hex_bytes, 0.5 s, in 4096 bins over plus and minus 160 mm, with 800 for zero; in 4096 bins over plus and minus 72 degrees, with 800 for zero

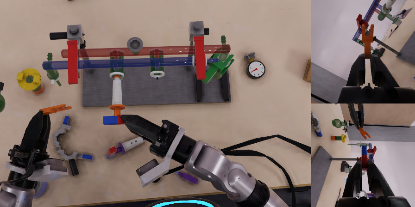R -53 743 187, -88 0 47, 0 -100 -1, 11. L -210 757 195, 29 -18 94, 50 86 1, 11. Camera 927, 0 96 28, 100 0 0

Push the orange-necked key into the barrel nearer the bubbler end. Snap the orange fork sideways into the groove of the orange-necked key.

6C18068BA800800800FFF800800800800800800FFF
